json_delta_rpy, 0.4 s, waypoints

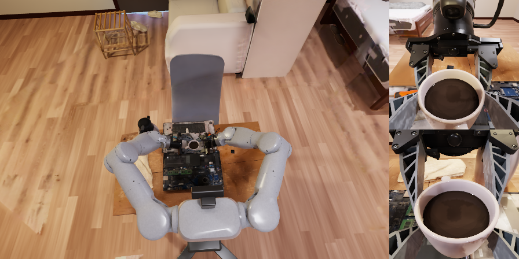R 438 31 145, 2 87 -49, 100 -2 0, 59. L 438 42 168, 2 -91 -42, -100 -3 0, 64. Camera -90 40 1285, 50 -1 -87, -6 -100 -2

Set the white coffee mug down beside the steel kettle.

{"right": {"position": {"x": 0.0, "y": 0.2, "z": 0.3}, "grip": 1.00}, "left": {"position": {"x": 0.1, "y": -0.2, "z": -0.2}, "grip": 0.28}}
